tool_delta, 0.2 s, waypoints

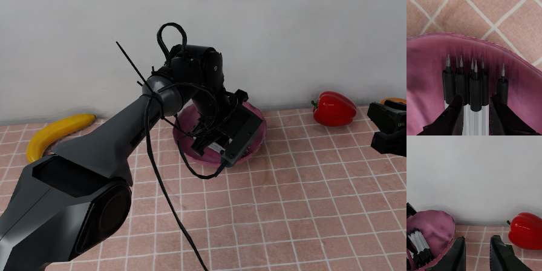R 231 333 360, -31 24 92, 95 16 28, 17. L 19 494 469, 22 95 21, -64 30 -71, 19. Camera 557, -5 71 70, 100 7 0

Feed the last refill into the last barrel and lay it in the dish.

R500500500500500500501 L491518460500498485501
